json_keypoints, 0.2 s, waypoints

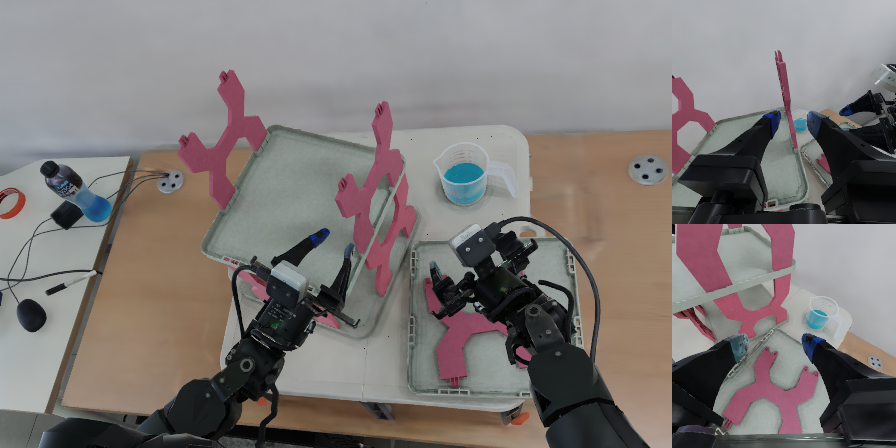R 371 -135 191, 70 57 -43, 65 -76 4, 66. L 333 10 299, 90 -44 4, -42 -89 -18, 34. Camera -3 -203 993, 44 27 -86, 14 -96 -23
{"right": {"points": [287.0, -203.3, 242.2, 343.4, -102.1, 189.3, 398.8, -167.3, 192.9]}, "left": {"points": [224.8, 62.5, 293.4, 321.2, -13.8, 293.9, 344.0, 34.0, 303.5]}}

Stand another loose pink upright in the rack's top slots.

{"right": {"points": [288.0, -208.5, 234.6, 347.5, -111.8, 176.8, 399.1, -180.3, 178.8]}, "left": {"points": [225.1, 83.4, 308.7, 313.1, -2.6, 307.0, 339.7, 41.2, 323.8]}}
